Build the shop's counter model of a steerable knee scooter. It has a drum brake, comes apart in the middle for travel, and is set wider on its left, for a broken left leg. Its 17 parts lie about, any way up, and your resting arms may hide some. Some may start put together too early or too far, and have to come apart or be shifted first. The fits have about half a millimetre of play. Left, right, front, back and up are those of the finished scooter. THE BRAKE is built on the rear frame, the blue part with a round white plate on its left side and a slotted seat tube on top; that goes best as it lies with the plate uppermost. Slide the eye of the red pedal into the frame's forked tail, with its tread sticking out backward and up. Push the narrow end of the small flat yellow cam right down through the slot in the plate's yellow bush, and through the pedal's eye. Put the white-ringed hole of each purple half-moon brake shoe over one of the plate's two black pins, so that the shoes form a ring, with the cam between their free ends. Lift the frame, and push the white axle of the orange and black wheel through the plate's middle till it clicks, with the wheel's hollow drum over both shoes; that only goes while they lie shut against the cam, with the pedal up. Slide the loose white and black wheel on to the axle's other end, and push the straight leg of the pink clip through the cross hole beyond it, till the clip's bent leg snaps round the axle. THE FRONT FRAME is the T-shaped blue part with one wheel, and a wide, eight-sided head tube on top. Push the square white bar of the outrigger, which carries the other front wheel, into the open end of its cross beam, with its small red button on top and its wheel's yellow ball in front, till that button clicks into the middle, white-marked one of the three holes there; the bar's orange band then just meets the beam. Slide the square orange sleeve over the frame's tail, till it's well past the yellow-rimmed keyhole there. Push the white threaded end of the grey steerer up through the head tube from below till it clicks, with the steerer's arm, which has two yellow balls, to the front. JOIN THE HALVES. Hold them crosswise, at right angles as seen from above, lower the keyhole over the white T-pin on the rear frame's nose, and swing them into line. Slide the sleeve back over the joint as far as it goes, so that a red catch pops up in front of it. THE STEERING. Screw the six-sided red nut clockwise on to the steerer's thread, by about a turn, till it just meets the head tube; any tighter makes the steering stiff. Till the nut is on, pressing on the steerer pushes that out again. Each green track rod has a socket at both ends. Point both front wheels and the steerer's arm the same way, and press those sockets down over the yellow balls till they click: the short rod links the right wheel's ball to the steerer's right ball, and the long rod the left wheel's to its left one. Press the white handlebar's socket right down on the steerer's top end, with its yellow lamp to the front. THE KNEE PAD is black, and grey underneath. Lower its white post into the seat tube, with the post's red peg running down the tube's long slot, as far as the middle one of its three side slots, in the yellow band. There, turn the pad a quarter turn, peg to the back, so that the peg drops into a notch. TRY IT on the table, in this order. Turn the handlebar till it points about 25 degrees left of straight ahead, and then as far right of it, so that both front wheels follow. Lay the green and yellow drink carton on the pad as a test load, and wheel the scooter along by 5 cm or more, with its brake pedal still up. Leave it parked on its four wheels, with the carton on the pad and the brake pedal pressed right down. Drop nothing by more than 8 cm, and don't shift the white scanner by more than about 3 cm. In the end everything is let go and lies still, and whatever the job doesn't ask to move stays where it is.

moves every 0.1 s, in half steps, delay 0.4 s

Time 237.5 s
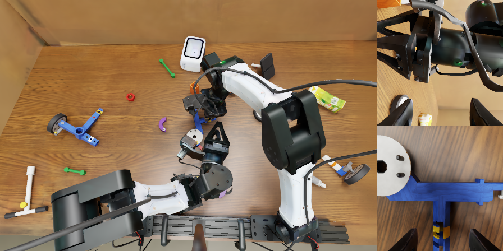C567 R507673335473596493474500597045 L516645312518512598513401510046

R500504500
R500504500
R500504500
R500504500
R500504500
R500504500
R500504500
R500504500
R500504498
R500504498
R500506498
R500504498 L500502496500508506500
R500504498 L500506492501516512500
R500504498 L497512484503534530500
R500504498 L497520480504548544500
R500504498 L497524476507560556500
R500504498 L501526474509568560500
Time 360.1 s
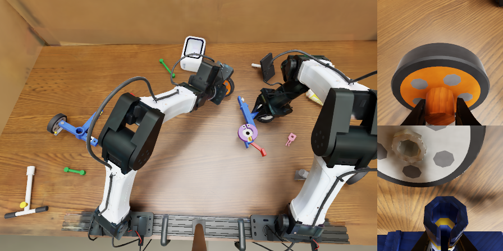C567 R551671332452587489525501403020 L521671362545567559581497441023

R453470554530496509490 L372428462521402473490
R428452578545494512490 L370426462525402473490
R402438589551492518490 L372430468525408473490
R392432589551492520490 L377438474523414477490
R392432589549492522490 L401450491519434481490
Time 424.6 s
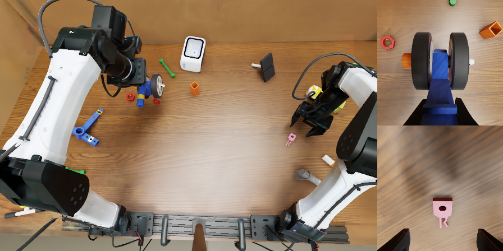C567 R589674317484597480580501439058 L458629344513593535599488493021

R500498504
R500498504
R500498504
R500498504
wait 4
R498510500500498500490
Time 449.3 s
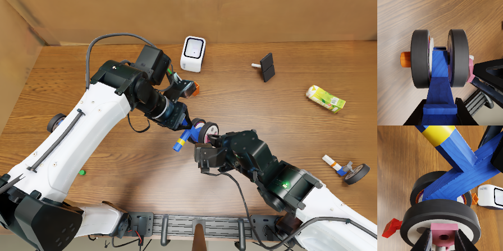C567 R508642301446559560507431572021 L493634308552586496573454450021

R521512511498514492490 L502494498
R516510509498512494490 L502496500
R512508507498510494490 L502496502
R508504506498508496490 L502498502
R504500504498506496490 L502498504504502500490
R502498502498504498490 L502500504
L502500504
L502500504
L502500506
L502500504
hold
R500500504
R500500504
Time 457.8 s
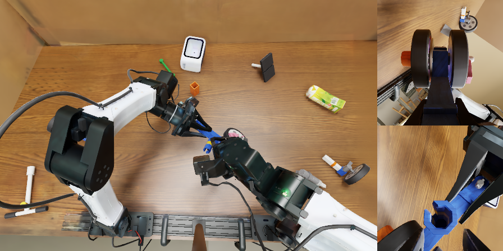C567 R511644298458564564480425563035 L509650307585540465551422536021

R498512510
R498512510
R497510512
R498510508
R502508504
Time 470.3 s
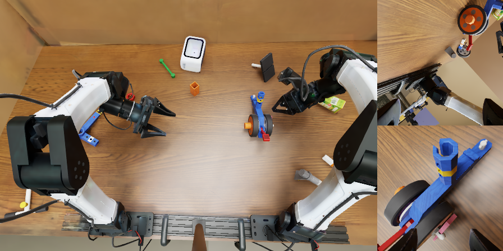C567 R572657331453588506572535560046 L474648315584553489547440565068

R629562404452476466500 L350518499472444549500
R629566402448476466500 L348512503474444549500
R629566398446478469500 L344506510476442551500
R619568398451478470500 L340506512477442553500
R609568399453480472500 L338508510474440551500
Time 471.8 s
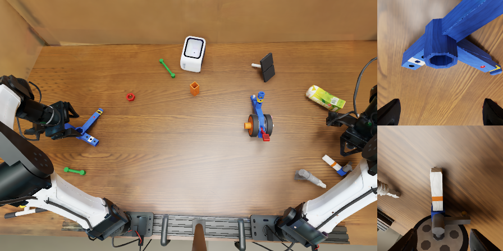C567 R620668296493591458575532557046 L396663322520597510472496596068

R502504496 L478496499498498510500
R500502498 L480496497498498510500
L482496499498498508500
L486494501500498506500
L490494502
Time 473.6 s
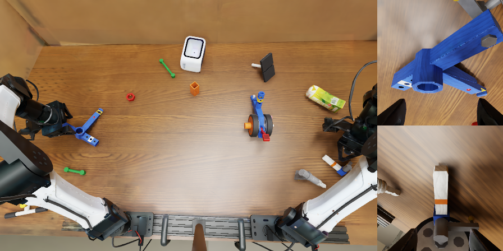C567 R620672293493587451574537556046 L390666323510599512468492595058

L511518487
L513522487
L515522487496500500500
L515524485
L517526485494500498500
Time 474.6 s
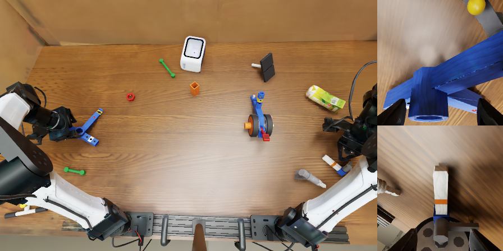C567 R620672293493587451574537556046 L390672323507599513466490594058

L517514485494502496500
L514512489
L510506494
L506502498
L504502500
hold
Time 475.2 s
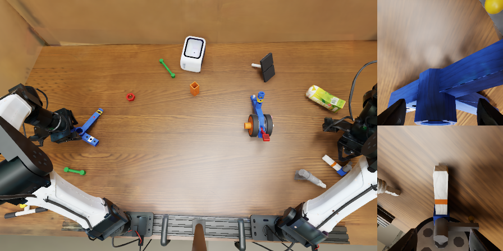C567 R620672293493587451574537556046 L391674321508599511466493594058

hold
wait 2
L502500500500500500460
L500500500500500500460
L500500500500500500475
L500500500500500500480
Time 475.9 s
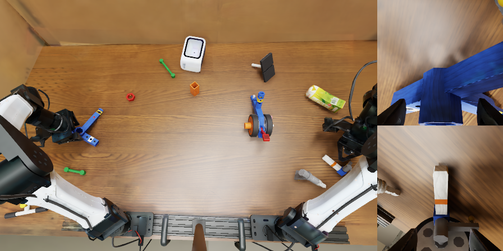C567 R620672293493587451574537556046 L392674321509599510467493594058

L500500500500500500480
L500500500500500500480
hold
hold
hold
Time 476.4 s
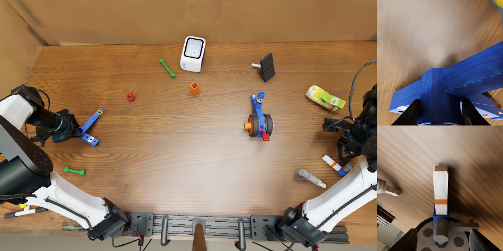C567 R620672293493587451574537556046 L392674321509599510467493594033

hold
R498508494502498498494
R496516490504498496494
R493514486504496496500
R498502490506496494500
R502492494506496494500
R506486498506496494500
R510486500508496494500
R510488500508496494500
R510482500506496494500
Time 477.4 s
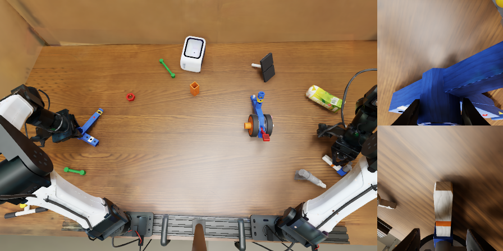C567 R617679290493587451574538556041 L392674321509599510467493594033

R512478501506498494500
R514476503506498492500
R514476503506498492500
R514476503506498492500
R514476503506498492500
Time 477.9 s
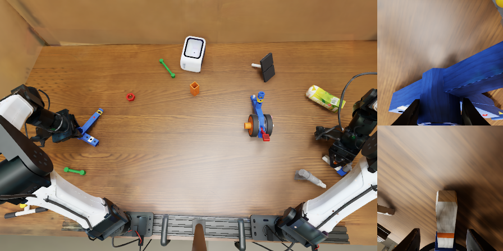C567 R617681289493587451573538556041 L392674321509599510467493594033

R512478501506498494500
R508488500
R504496500
hold
hold
hold
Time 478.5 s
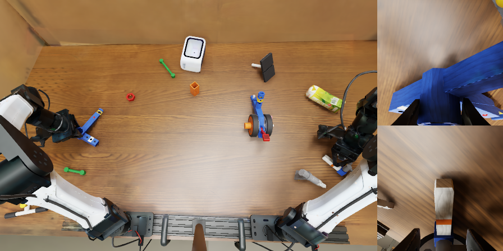C567 R619678289496588454574534558041 L392674321509599510467493594033

R498508496
R498512492
R498514490
R500514492
R500514492
R500514492
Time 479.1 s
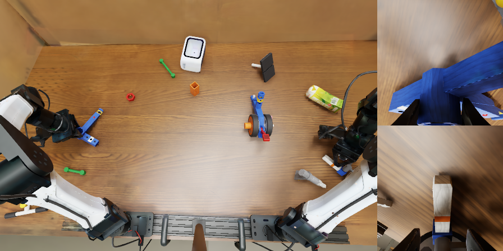C567 R619679289496588454574534558041 L392674321509599510467493594033

R500510492
R500506496
hold
hold
hold
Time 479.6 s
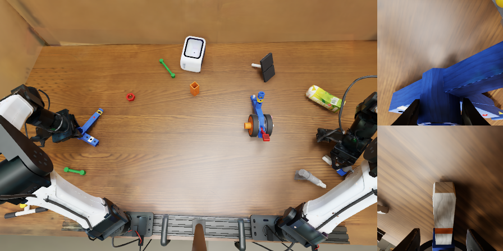C567 R618681287496588454574534558041 L392674321509599510467493594033

R500502500500500500460
R500502500500500500460
R500502500500500500485
R500502500500500500487
R500502500500500500487
R500502500500500500487
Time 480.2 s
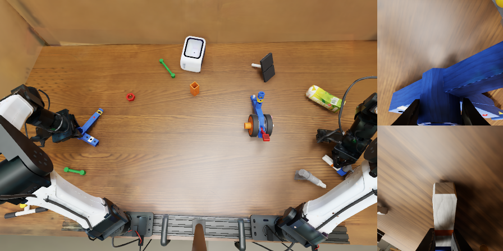C567 R619681287496589454574534558013 L392674321509599510467493594033

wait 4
L502486500502502500490
L504474502502504500490
L520460509506522498490
L535446516512538495490
L552446534524560495490
L560448545536574494490
R496486500 L572448547542586492490
R492472502502498502490 L582456538541592488490
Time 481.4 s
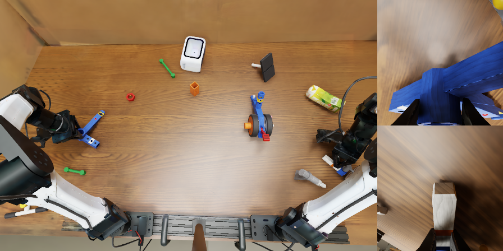C567 R619681287497589454574534558013 L395673318512599505473498596033

R471448521512492507490 L588462532543594488490
R448424543523488511490 L589464528543594488490
R421416568535480518490 L591460526547594488490
R396422587545474524490 L589456524551594487490
R384430594547472530490 L591454520553592485490
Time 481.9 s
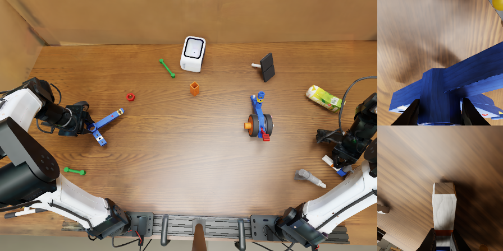C567 R618680286496588453573535559013 L409669323523597512522483596033

R376432590548472534490 L591454518555592485490
R374432588548472536490 L591452516557590485490
R372430590548472536490 L591452512559588485490
R372426592550472536490 L590450508563588483490
R373420596550472536490 L590448506563586481490
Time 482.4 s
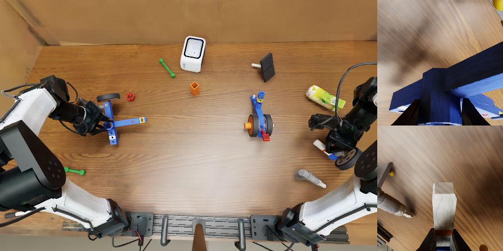C567 R602665300492596474559525577013 L425666324539591514567461564033

R375414602554472535490 L590448502565586481490
R373408604556472537490 L590446500567584481490
R373408600556472537490 L590446496571582479490
R368408594556470537490 L588442494573580476490
R362428577556468539490 L586442488573578474490
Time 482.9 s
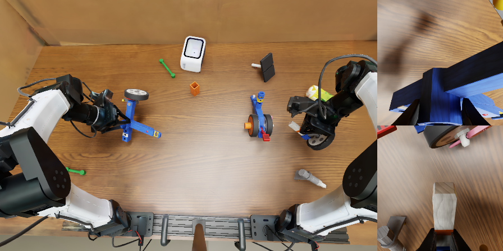C567 R580656315477597496539513591013 L441662323554583513583445508033

R355446561556466541490 L585440486573576472490
R345480528552464544490 L583440482575574472490
R338508504546462544490 L581438480577572470490
R337520490542460546490 L579436476579570468490
R339520488540462546490 L577436476578568466490
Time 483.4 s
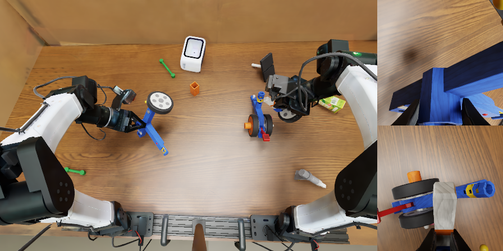C567 R558646333459587526520481596013 L456658319567573509567445450033

R343520484538462546490 L575436472578566464490
R343522480534460544490 L573436468578564462490
R347534477528458541490 L566434467578560460490
R351556475522458539490 L564434467578556460490
R364556469518462533490 L551440476566544463490
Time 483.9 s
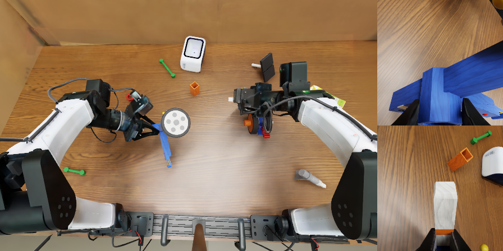C567 R528653339434560544503443582013 L470653313579562502529467410033

R374550464513464529490 L541446480552534467490
R408530460505472522490 L526454491535520472490
R438516461497480514490 L518460497525512477490
R465502474494486508490 L514462501517506481490
R477500483492490506490 L512464501511504483490
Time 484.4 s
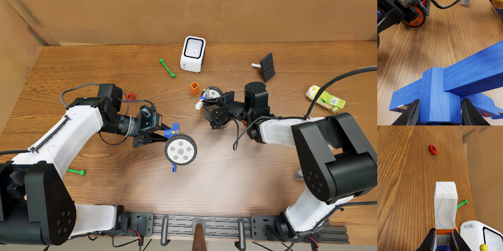C567 R500659339413527540501418557013 L480648307586551495494501400033

R481504487492492504490 L512466501509502484490
R483504487492492504490 L510466502509502484490
R483504487494492504490 L510470502507500486490
R483504487494492504490 L508478502503500488490
R485504489494492502490 L504488502502500492490
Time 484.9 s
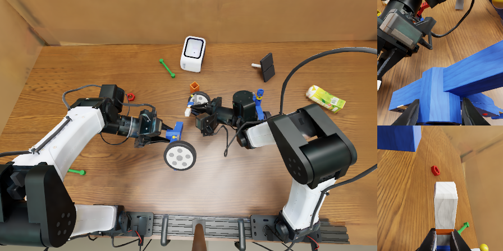C567 R494661336410523536502417556013 L481646307588548494489508401033

R490500492496494502490 L502496500
R494496498
R496496502
R498496504
R498496506
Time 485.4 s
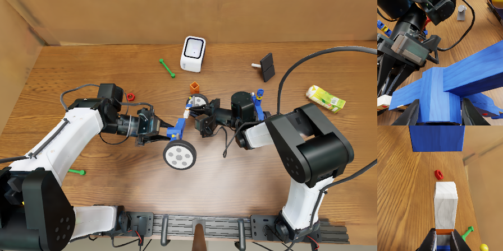C567 R493661334408522532501419558013 L482642307591542496490513401033

R498496506
R498496506
R500498504
hold
hold
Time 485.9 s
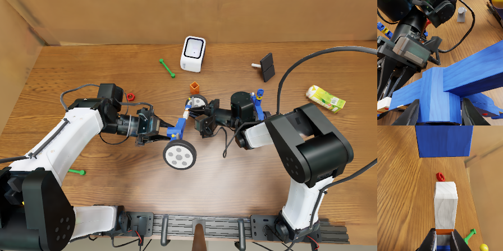C567 R492661334408522532501419559013 L482642307591542496490513401033

hold
R500496498504500498490
R500494496508498498490
R498486490510496498490
R497480484512494495490
R495480478508496496490
R495472478508498498490
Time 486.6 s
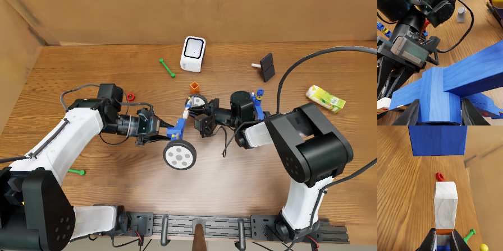C567 R492661334408522531500419559013 L482642307591542496490512401033

R497470482508500500490
R501480484
R505488484502504498490
R505490488
R508486492
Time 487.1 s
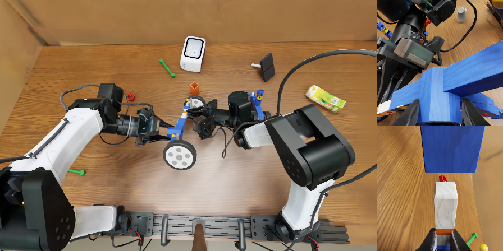C567 R491660332407524529497418558013 L482642307591542496490513401033

R508486494
R508486494
R508488494
R506490496
R504496498
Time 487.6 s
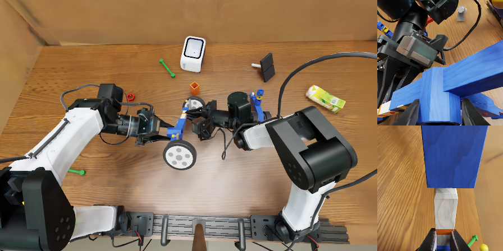C567 R490661331407524529497419558013 L482642307591542496490512401033

hold
hold
hold
hold
R500500504504498502490
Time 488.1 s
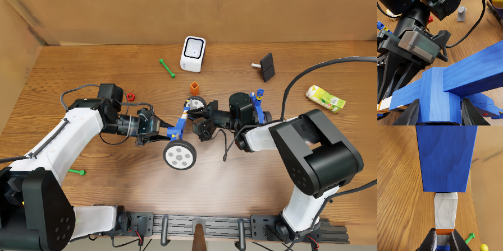C567 R491659330408524531497418557013 L482642307591542496490512401033

R500500508506496504490
R498502508506494506490
R498510508502492504490
R496518500496494502490
R494514494492496502490
R494510496492498500490
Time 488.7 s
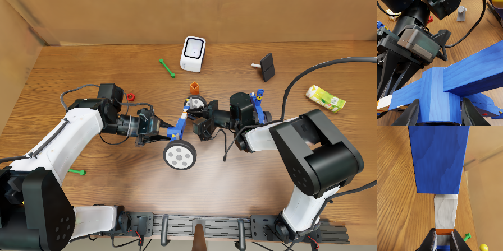C567 R491657331408522532499416554013 L482642307591542496490512401033

R498512496492498500490
R498512496492498500490
R498510498494498500490
R498510498494498500490
R498510498494498500490
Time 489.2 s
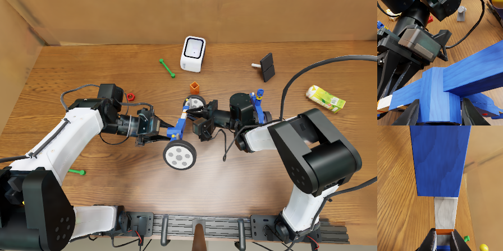C567 R491658330407522530498416555013 L482642307591542496490512401033

R498510498494498500490
R498508498494498502490
R498508498
R498508498
R498506500
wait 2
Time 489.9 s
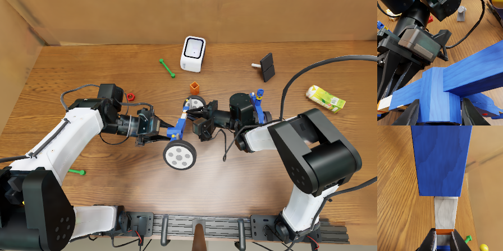C567 R491658330407522530499418557013 L482642307591542496489512401033

hold
hold
hold
hold
hold
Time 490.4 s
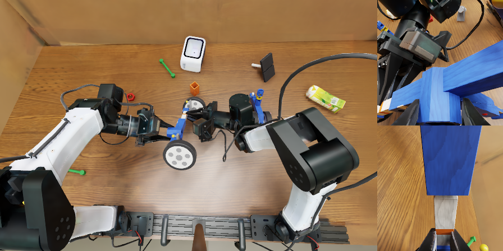C567 R491659330407522529499418558013 L482642307591542496489512401033

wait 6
R500500498
R500498498
R500498496
R500496494
R500496492
R500494490
R500494490
R501492488
R502492490
R504492492
R504492492
R504492492
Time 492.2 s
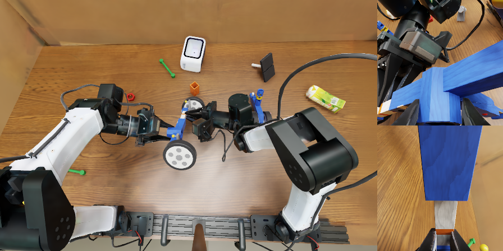C567 R490659329407522528498418557013 L482642307591542496489512401033

R504492492
R504492492
R502494494
R502498496
hold
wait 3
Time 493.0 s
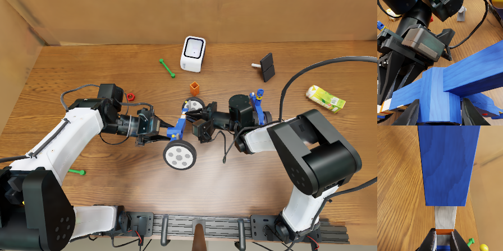C567 R490658328407522529499418557013 L482642307591542496489512401033

R498496494500496500490 L498502502
R493494488500494502490 L496504502500500504490
R489490485502492504490 L496506504
R487486481502488504490 L494510506500500506490
R485484479502486506490 L494512506500498508490
R483478475502484508490 L494512508502498508490
R483476473504486506490 L494508506500498508490
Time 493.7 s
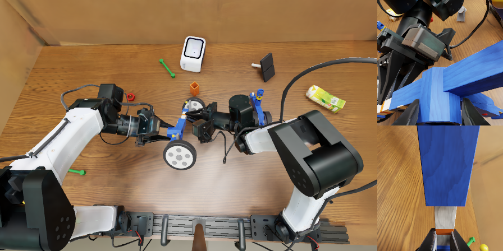C567 R490658328407522529499418558013 L482642307591542495489512401033

R485474471504486506490 L494508504500498506490
R484470467504486506490 L494508504500498506490
R484470463502486506490 L494508504500498508490
R484468461502486506490 L494508504500498508490
R482468459502486506490 L494508504500498508490
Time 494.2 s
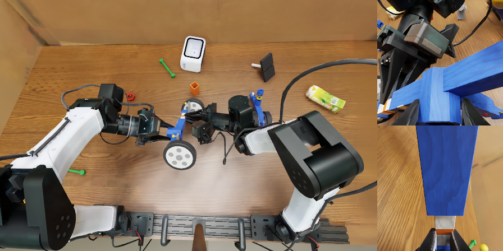C567 R490657327407522528498419558013 L482643307590543496489513401033

R482466459502484506490 L494508504500498506490
R482466461502484506490 L494508504500500506490
R484470467504484508490 L494506504
R485472471504484508490 L494506504
R487476479504486508490 L496502504
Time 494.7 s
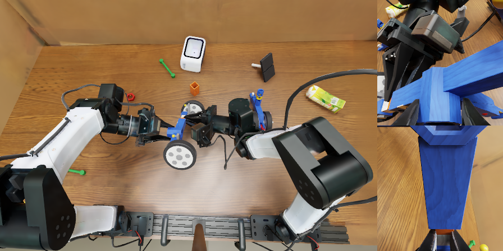C567 R489655323407523529498419558013 L482643307590543496489512401033

R489480483504488506490 L498500504502500502490
R491482486504490506490 L500498502
R496484492504494504490 L500496500
R498486496502496504490 L502494500502500498490
R500490500502498504490 L504492498
R500490500 L504492498
R500490500 L502492498
R500490498 L502492496
R500490498 L502492498
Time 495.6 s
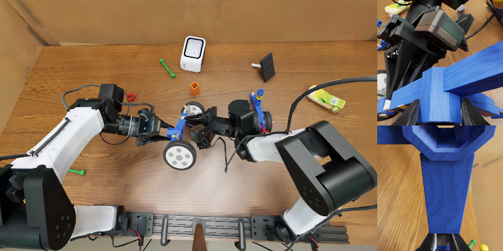C567 R489655323408524530498419559013 L482643307590543495489511401033

R500490498 L502492496
R500490498 L502492498
R500492498 L502494498
R498494496 L502496498
R498496494 L502496498
R498496494 L502496498
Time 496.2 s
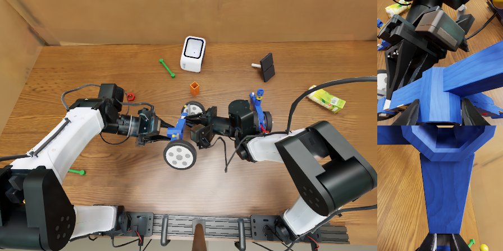C567 R489654323407523530499419558013 L482643307590543496490512401033

R498498494
R498498496
R498498496
R498498496
R498498496
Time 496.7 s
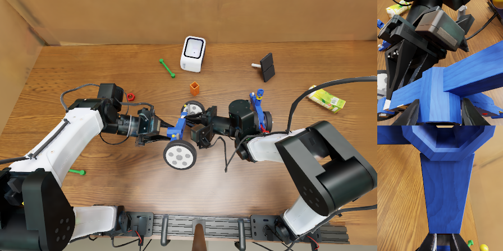C567 R489654323407522530499418558013 L482642307590543496490512401033

R498498496
R500500500500500500527
R500500502500500500527
R500486498506498502519
R500476502510502502500 L502496500
R512482505508506498500 L502496500
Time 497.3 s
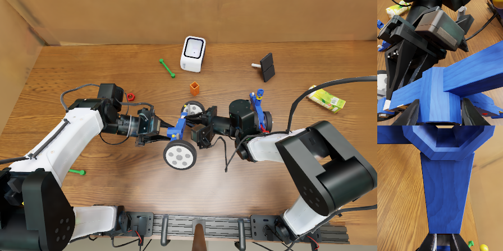C567 R489654323407521529499418558020 L482642307590543496490512401033

R524496509506510496500
R535506510504514494500
R541516516502516492500
R541522520500518492500
R537526520498518490500
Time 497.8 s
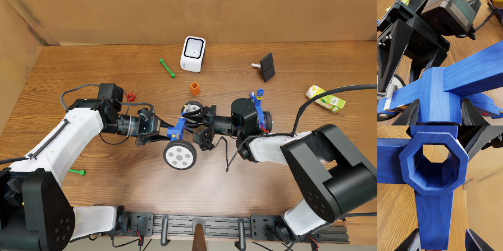C567 R489648318404516521498417555039 L482642307590542496490512401033

R531530519496518490500
R529530521498518490500
R529532523496520490500
R531534523495520488500
R531534523495520488500
